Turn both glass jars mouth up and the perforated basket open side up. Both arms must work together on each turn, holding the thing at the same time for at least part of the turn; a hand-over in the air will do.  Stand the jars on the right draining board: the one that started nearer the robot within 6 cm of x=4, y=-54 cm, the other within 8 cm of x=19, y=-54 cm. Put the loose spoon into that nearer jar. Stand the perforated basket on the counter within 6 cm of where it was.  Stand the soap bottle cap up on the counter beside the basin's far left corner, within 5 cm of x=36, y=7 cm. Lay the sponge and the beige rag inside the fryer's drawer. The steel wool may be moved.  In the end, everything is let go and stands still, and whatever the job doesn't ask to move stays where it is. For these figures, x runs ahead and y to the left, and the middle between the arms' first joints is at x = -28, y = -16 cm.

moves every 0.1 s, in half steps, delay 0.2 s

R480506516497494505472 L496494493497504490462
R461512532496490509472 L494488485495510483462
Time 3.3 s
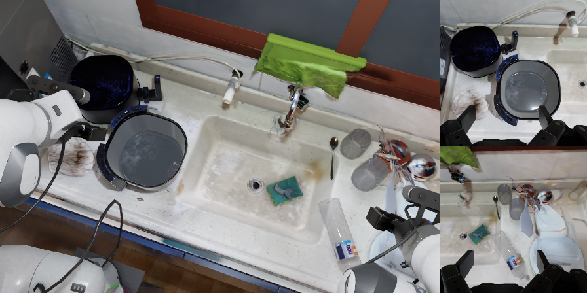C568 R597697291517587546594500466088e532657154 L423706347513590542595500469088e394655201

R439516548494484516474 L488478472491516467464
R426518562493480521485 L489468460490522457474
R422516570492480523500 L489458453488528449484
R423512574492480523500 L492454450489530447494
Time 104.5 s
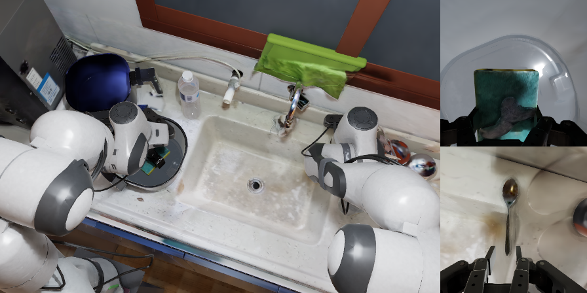C568 R596784353511599503599489489032e571645259 L445794359501600504575502434070e428636291

L506502500
L506500500
L506498498
L507500496
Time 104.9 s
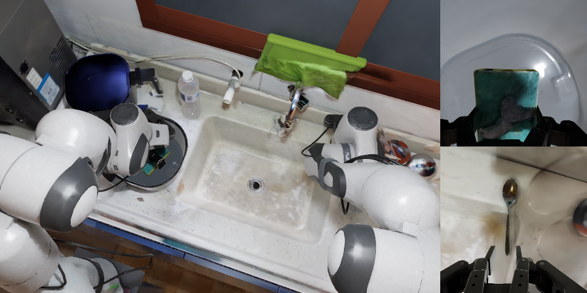C568 R596784353511599503599489489032e571645259 L445796359500600504575502434070e429637293

L505500496
L503498497
hold
hold
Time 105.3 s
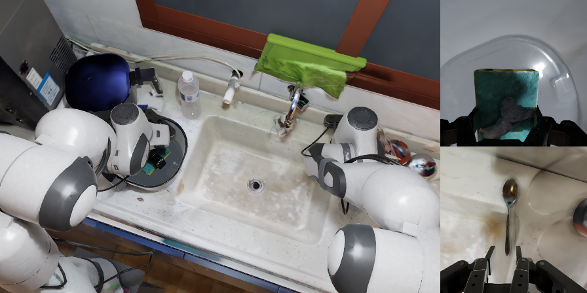C568 R596784353511599503599489489032e571645259 L445796359501600504574502433070e429637293

hold
hold
R502518501501500502487 L501498498499500498516
R504536501501502502487 L501498498499500498516
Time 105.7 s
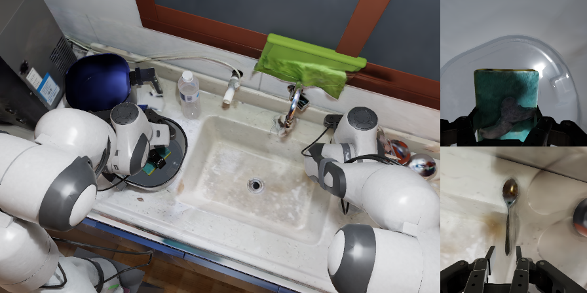C568 R596784352511599503599489489032e571645260 L445796359501600504574502433070e429637293

R505556503501502502490 L501498498499500498516
R508572506 L499498498500500500510
R508576514 L499474498
R510574520 L501452498
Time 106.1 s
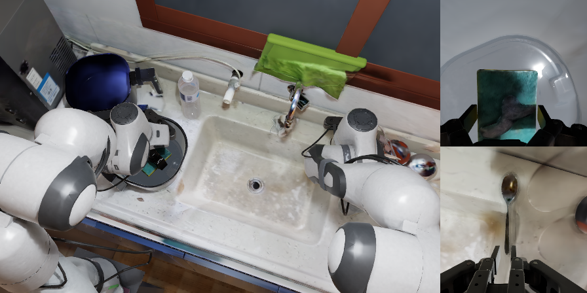C568 R596787351511599502599489489019e572646261 L445796359502600503574501432086e428636293

R509556524506498498500 L501424496
R508538527506498498500 L501402496
R508524529505498496500 L502404491
R508518527505500496500 L501400487
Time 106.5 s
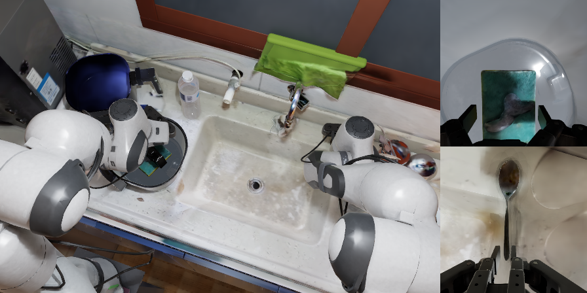C568 R597795350510600501599490489019e573649264 L446791360501600503573501431086e425634289

R508516527506500498500 L500400484
R507518525506500498500 L499410482
R507520525506498498500 L499416482
R507520525506498498500 L498426484
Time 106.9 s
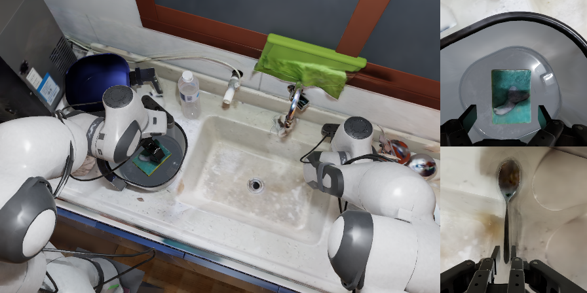C568 R597796350510599501599490488019e574650266 L446776361502600503573501431086e416630279

R507520525506498498500 L496436487
R506520523506498498500 L495448489
R506518523506498498500 L494458493
R506516523506498498500 L493466496
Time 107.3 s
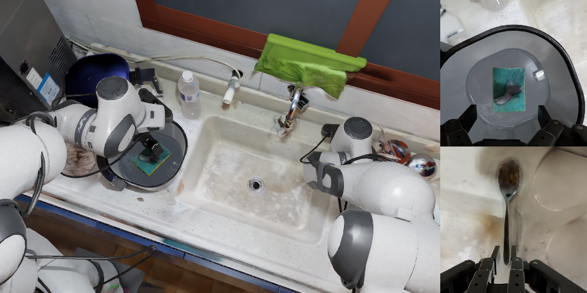C568 R597797350510599501599490488019e574651266 L447765359503600503573500431086e409628270

R506516523506498498500 L493474498
R507514525506498498500 L493476498
R506514521 L496478499
R504512513 L496478499
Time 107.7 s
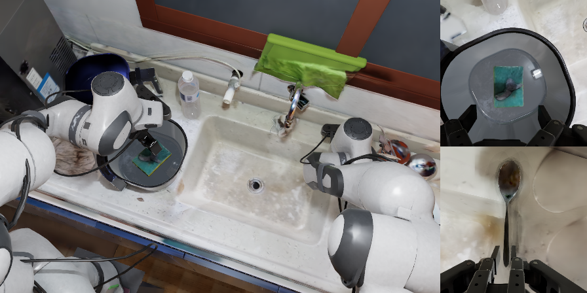C568 R597798351511599502599490489019e574651266 L447760358503600503573500431086e406628266

R500500500 L500500500500500500500
L500500500
L500504500
L500504500
